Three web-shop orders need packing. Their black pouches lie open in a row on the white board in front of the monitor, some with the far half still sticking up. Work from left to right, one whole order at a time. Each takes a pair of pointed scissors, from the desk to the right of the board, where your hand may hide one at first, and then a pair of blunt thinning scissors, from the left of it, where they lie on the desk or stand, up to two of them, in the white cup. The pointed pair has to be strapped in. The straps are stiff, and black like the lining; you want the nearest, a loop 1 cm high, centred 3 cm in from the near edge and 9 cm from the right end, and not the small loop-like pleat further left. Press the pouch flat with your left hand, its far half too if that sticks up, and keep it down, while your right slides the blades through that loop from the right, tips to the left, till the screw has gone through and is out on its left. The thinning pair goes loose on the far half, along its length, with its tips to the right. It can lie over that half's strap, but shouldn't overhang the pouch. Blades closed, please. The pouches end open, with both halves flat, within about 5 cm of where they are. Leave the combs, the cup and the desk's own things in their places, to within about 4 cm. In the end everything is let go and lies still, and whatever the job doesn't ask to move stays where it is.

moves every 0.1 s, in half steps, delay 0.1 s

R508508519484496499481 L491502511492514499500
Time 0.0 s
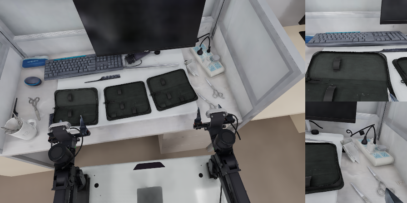C563 R563692341492511599599489509088 L409693326486513598599496515088

R519518538468490499481 L484504523484530499500
R518510548466484499490 L491490529488544501500
R510504549470480499500 L499468534495550506500
R512506547468482495500 L493470533495548510500
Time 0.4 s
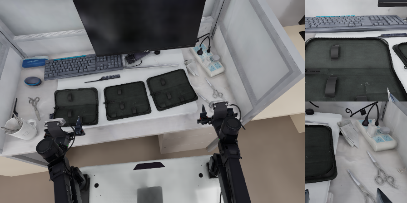C563 R568697347489534593599492515070 L404699329500528596600492502088

R516512548466482495500 L489476531493548511500
R516518546465482493500 L487484531491546511500
R516520544463482493500 L487490529489546511500
R516520542463482493500 L487494527487544511500
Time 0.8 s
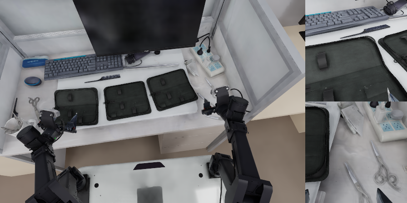C563 R572700357482555581596493526070 L401697336526537589597493475088

R516522540463482493500 L488496525487544511500
R517524538461482490500 L486498523487544513500
R517524538461484488500 L486498521487544513500
R521524536461484486500 L488498521489544511500
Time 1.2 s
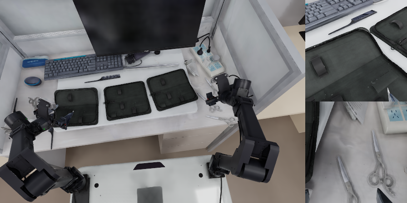C563 R576703367479575563593495537070 L396698342545549575587495451088

R521524534461484486500 L488500521489544511500
R519524532461484486500 L486500519489544513500
R519524532459484486500 L486500519489542515500
R519524530459484484500 L486500519489542515500
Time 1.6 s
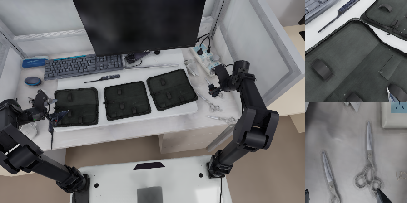C563 R581708377482589541589497546070 L391699347558558557572496430088

R518526526459484484500 L484498521489542515500
R516528524473488489500 L489498513491536513500
R514526517484494497500 L493496507493526509500
R510520517492496499500 L495494506495520506500
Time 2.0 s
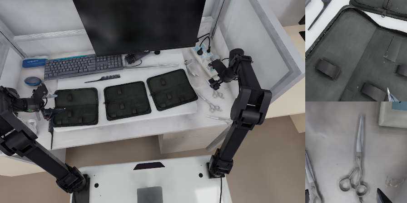C563 R585713384487597522584499554070 L387700352563568538553498416088

R509514515 L497494506498516504500
R509512511 L500492502498512504500
R505506507 L502492502498508502500
L500492504498512502500
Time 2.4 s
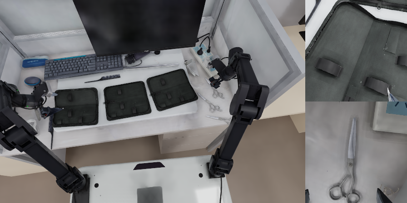C563 R587716388488597520584499555070 L386700353563571531546498411088

R498498496 L495494508496514504500
R499498494 L495494508495516506500
R498498496 L497492508497516506500
L497492506497518506500
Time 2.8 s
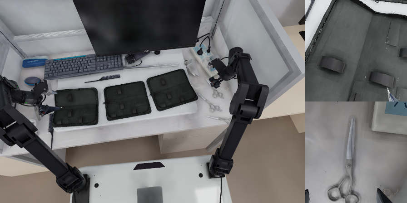C563 R587717388488597519584500555070 L384701355563574524538498408088

L500492502498512502500
L504492496
L506490497
L504490498
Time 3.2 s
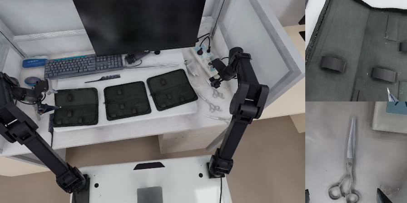C563 R587716388488597519584500555070 L384701356562576520532498405088

L504490498
L506490499
L504494498
L502496500
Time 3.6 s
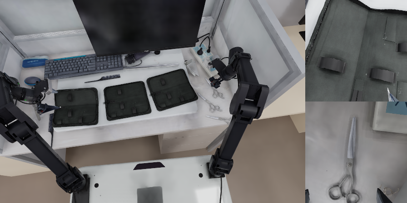C563 R587716388487597519584500555070 L384700356563575519532497405088

L502496500
hold
hold
R502524500498506500460 L500526498500498502500
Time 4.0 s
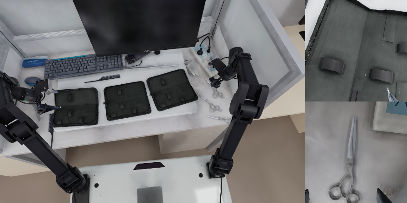C563 R587716388487597519584500555070 L384700356563575519532497405088

R506548503500512500460 L499554494
R508560505500516500475 L496562496
R509558507500516498493 L494556499502500504500
R507548507502510498500 L494544499
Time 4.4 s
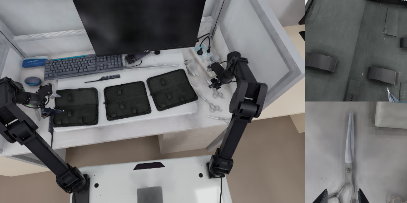C563 R587725388487597519586502550032 L385709355563575519532497405088

R506544505502506498500 L496538500
R506528505 L496536500
R504514502 L496536498
R504510500 L496536498
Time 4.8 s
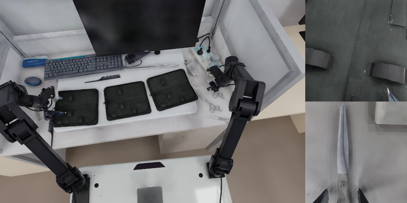C563 R587732388488597520588501548031 L385715355563575520532498405088

R504512500 L498536498
R502508496500502498469 L494534497495500506500
R501508494498502498469 L492532495495502508500
R499508490496502500484 L494530495495502508500
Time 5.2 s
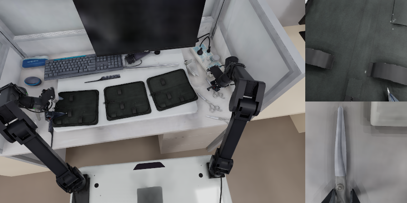C563 R588732389489597521588500548015 L385716355564573522533499406088

R499508488496502500489 L494530497495502508500
R499508488496502500489 L494530497493502507500
R499506488496502500489 L494530495493502507500
R499498492 L494530495493502507500
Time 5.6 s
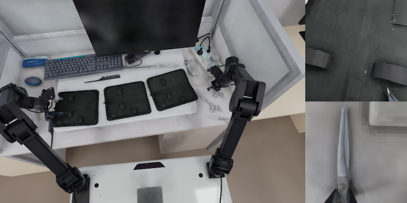C563 R588732389489597522588499547012 L385716355564573522534499406088

R500490496 L494530495493502507500
R500460498 L494530495493502507500
R504436504 L494530495493502507500
R503426508 L494530495493502507500
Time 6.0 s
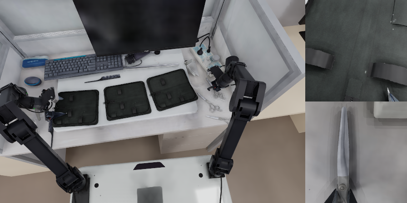C563 R588730387488598518588502547012 L385716355564573522534499406088

R501444508 L494530495493502507500
R502454504 L494530497493502507500
R502456504 L494530497493502507500
R503454508 L494530495493502507500
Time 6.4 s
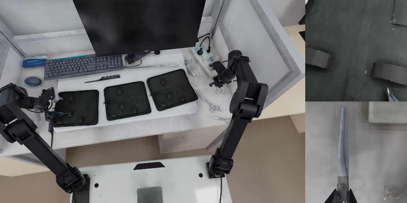C563 R588721387488598517588502547012 L385716355564573522534499406088

R503458508 L494530495493502507500
R501466506 L494530495493502507500
R501468506 L494530495493502507500
R503470506 L494530495493502507500
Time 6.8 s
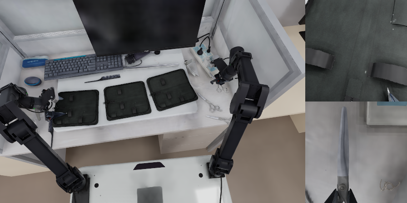C563 R588716388488598517588502547012 L385716355564573522534499406088

R503470508 L494530495493502507500
R503470508 L494530495493502507500
R503472508 L494530497493502507500
R503480506 L494530495493502507500
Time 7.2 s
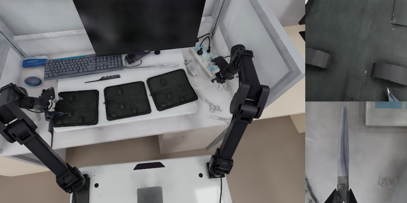C563 R588713388488598517588502547012 L385716355564573522534499406088

R503484506 L494530495493502507500
R501486508 L494530497493502507500
R501486508 L494530495493502507500
R503486506 L494530495493502507500
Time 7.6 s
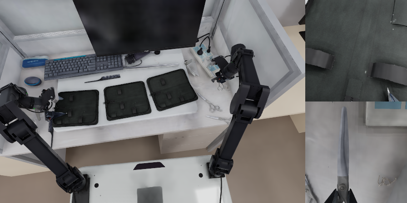C563 R588712388488598518588502547012 L385716355564573522534499406088

R503488506 L494530495493502507500
R501494506 L494530497493502507500
R502498504 L494530497493502507500
L494530495493502507500
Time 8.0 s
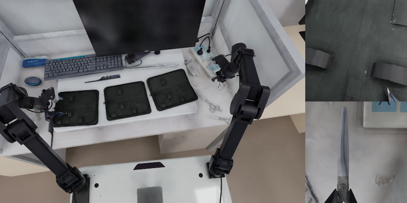C563 R588711388489597519588501547012 L385716355564573522534499406088

L494530495493502507500
L494530495493502507500
R478498496500484500504 L494530497493502507500
R455498492500468500500 L494530495493502507500
R439498488498458500500 L494530495493502507500
R435502484498456502500 L494530497493502507500
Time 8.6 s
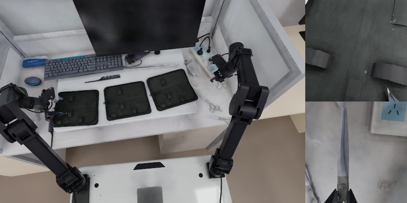C563 R584710388488597519583499556012 L385716355564573522534499406088

R437502482498456502500 L494530495493502507500
R439500482498456502500 L494530495493502507500
R437500484498456502500 L494530497493502507500
R437502482498458504500 L494530497493502507500
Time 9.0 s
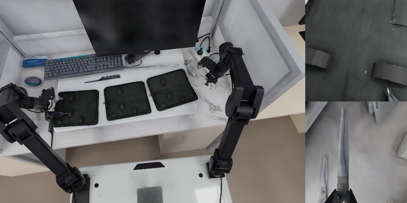C563 R572709386484598515564499576012 L385716355564573522534499406088

R437502482498458504500 L494530495493502507500
R439500482498456504500 L494530495493502507500
R439500482498456502500 L494530495493502507500
R437502484498456502500 L494530497493502507500
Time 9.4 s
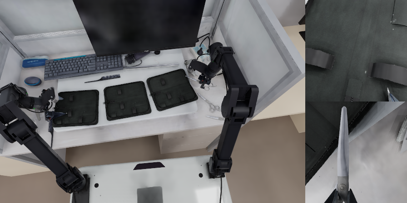C563 R561709384480597510542499591012 L385716355564573522534499406088

R437504482496456502500 L494530497493502507500
R439506482496456504500 L494530495493502507500
R440506480494458503500 L494530495493502507500
R439506482496458502500 L494530497493502507500
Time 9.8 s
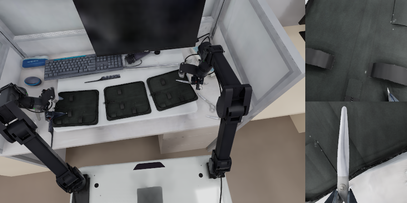C563 R549708383478597505516499599012 L385716355564573522534499406088

R440506480496456502500 L494530495493502507500
R442506481494456501500 L494530495493502507500
R444512481494460501500 L494530497493502507500
R446518479494462501500 L494530497493502507500
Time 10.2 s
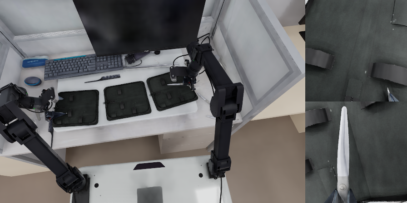C563 R538707381477597499489499599012 L385716355564573522534499406088

R455532482494476501500 L494530495493502507500
R465542487494490501500 L494530495493502507500
R479546490 L494530497493502507500
R485544493 L494530497493502507500
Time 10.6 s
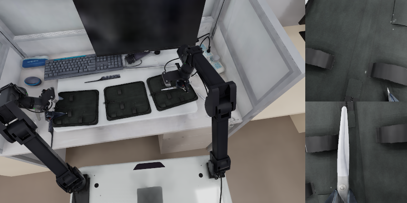C563 R530712379478597495476500597012 L385716355564573522534499406088

R493528493496500502515 L494530495493502507500
R494514495498500502515 L494530495493502507500
R497510494496500502509 L494530497495502508500
R497508492 L494530497493502507500
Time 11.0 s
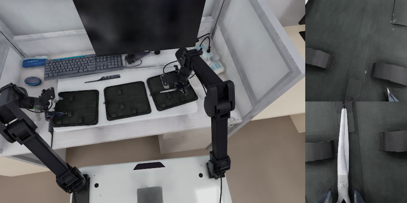C563 R529716379478597495476499597025 L385716355564573522534499406088

R497506492 L494530495493504507500
R497506492 L494530495493504507500
R497506492 L494530495495502508500
R497492494495508514500 L494530495495502508500
R498478496494516524500 L494530497493504509500
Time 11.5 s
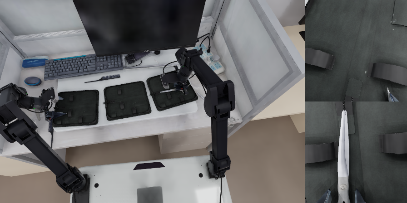C563 R529716378476597494476500597026 L385716355565573523534499406088

R508474501497522530540 L494530497493504509500
R520476504499524532540 L494530495493504507500
R524486506501524532526 L494530495493502507500
R528492507503524532508 L494530497495504510500
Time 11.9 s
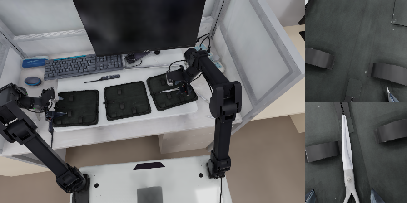C563 R531713377458591495490501599061 L385716355565573522534499406088

R529492509505524533500 L494530497495504508500
R529490511505524533500 L494530497495504508500
R525492510507522531500 L494530495493502509500
R521496508508518527500 L494530495493502509500
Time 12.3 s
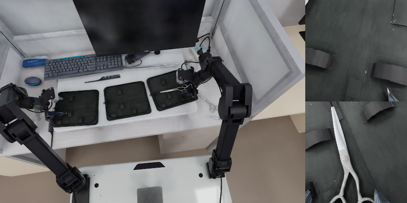C563 R538713378441581504507500600066 L385716355565573522534499406088

R513494507506512519500 L494530497495504508500
R503500506505504511500 L494530497495504508500
R497504506504500504500 L494530495493504507500
R500508504 L494530495493504509500
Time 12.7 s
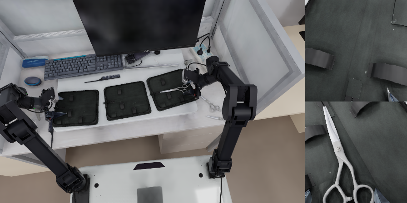C563 R541714378434575510514499599066 L385716355564573523534499406088

R500512502 L494530495493504507500
R500516500 L494530495495504508500
R500516502 L494530495495504510500
R500510502 L494530497493502509500
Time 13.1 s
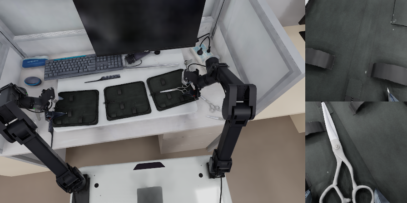C563 R541716378434575511514498599066 L385716355565573522534499406088

R500504502 L494530497493502509500
R500504502 L494530495493504509500
R500504502 L494530495493504509500
R500504502 L494530495493504509500
R500504502 L494530495493504509500
R500504502 L494530495493504507500
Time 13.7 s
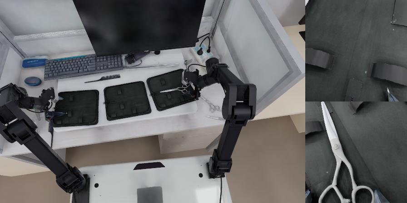C563 R540716378434574511514498599066 L385716355565573523534499406088

R502504502 L494530495493504509500
R502504500 L494530495495504510500
L494530495495502510500
L494530497493504509500
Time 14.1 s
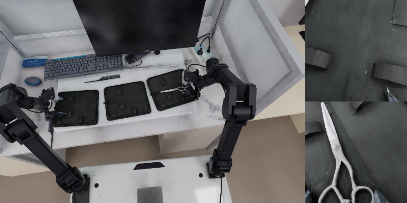C563 R540717379433574511514499599066 L385716355564573523534499406088

L494530497493504507500
L494530495493504507500
L494530495495504508500
L494530495495504508500
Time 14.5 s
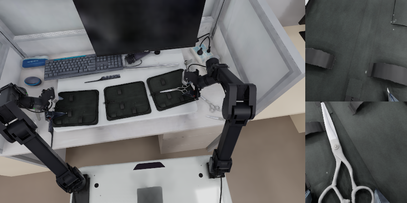C563 R540717379433573511514499599066 L385716355564573523534499406088

R502500500 L494530495495504508500
R502494500 L494530495493502509500
R504496502 L494530495493502509500
R508496505500502496500 L494530495493504507500
R508498505500502496494 L494530495493504507500
R508500503500502498494 L494530495493504507500
R506500503500502498488 L494530495495504508500
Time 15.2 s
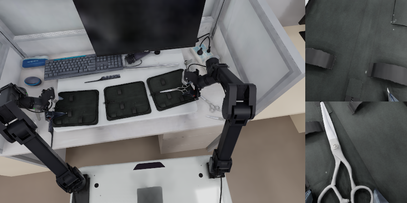C563 R540716379433574511514499599063 L385716355564573522534499406088

R506500503500502498488 L494530495495504508500
R506500503500502496488 L494530495493504509500
R506500503500502496488 L494530495493502509500
R506496503500502496494 L494530495493504507500
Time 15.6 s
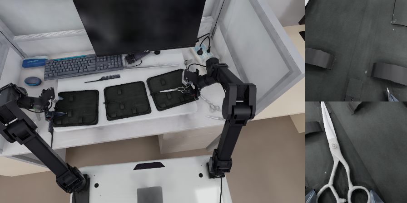C563 R540716379433574511514498599056 L385716355565573523534499406088

R506490503500502498494 L494530495493504507500
R491458493500502496494 L494530495493504509500
R473428485500500496504 L494530495495502510500
R446434475 L494530495495502510500
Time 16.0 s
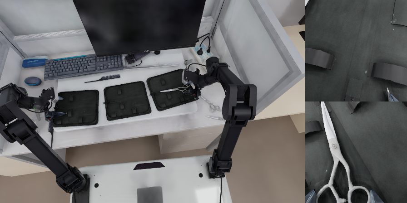C563 R540714379436576511515498599056 L385716355564573523534499406088

R431462468500502502500 L494530495493504507500
R429482463 L494530495493504507500
R454484480 L494530495493504507500
R453482484500504502500 L494530495493504507500
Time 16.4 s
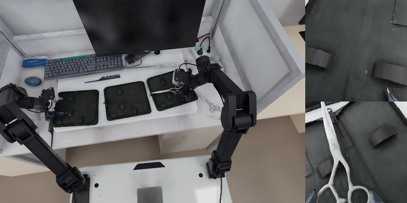C563 R528708373437577511515498599056 L385716355564573523534499406088

R444484477 L496530496495504508500
R427480467500502500500 L494530495495504508500
R452482479 L494530495495504510500
R455484482 L494530495493504509500
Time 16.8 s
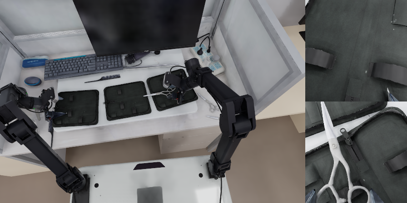C563 R518707368438578511515498599056 L385716355564573523534499406088

R446486477500504500500 L494530495493504507500
R427482469 L494530495493504507500
R452482479 L494530495493504507500
R455484482502504502500 L494530495495504510500
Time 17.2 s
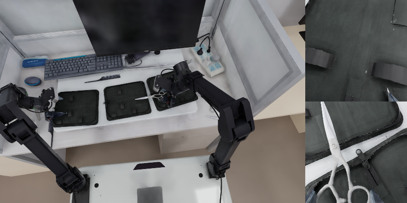C563 R508706363440579511516498599056 L385716355565573523534499406088

R444486477 L496530496495504510500
R427484469502502500500 L494530495493504509500
R451484481 L494530495493504507500
R455484484 L496530496493504507500
